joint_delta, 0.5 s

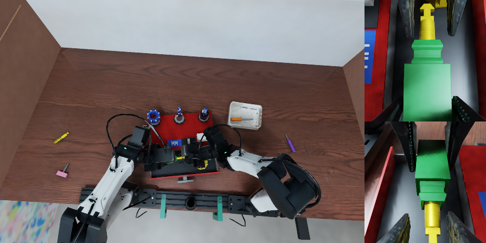R joints 40 92 30 14 -50 -42, 164 55 84, -15 86 -48, 98 18 1, 31. L joints -14 58 28 -45 32 64, 155 127 85, 10 -55 -83, -98 -18 0, 30. Camera -15 52 931, 38 1 -92, 7 -100 1

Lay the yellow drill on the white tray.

R500504508496505501469 L500499500499499495470
